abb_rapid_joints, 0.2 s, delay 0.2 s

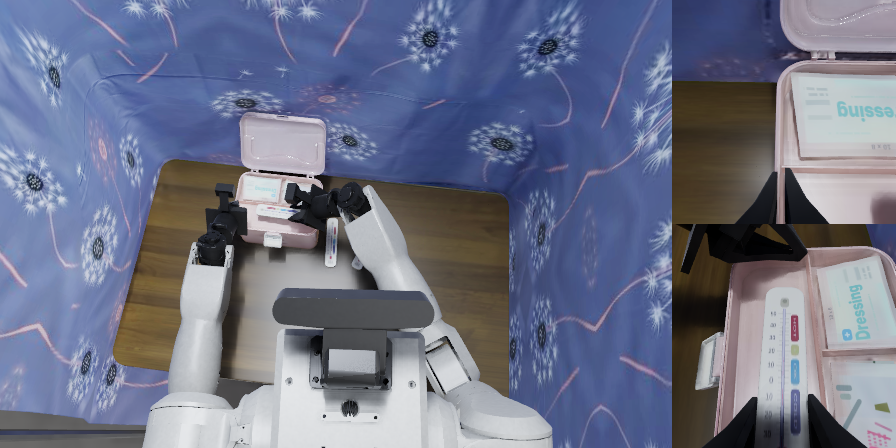R joints -15 -4 29 90 28 -32 68, 532 144 160, 9 74 -66, 99 -12 0, 30. L joints -11 16 1 -107 15 43 2, 561 299 134, 80 -6 -60, -7 -100 0, 4. Camera 21 13 1411, 36 2 -93, 4 -100 0
T_ROB_R: MoveAbsJ [-14.5,-4.1,28.9,89.8,28.2,-31.6,67.9], vmax, fine, tool0;
T_ROB_R: g_MoveTo 30.2;
T_ROB_L: MoveAbsJ [-10.6,16.2,1.2,-107.3,15.2,43.1,1.7], vmax, fine, tool0;
T_ROB_L: g_MoveTo 4.5;

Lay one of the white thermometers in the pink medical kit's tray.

T_ROB_R: MoveAbsJ [-16.8,-4.0,30.7,88.1,29.5,-31.5,70.1], vmax, fine, tool0;
T_ROB_R: g_MoveTo 19.9;
T_ROB_L: MoveAbsJ [-10.6,16.3,1.0,-107.3,15.2,42.9,1.8], vmax, fine, tool0;
T_ROB_L: g_MoveTo 0.0;
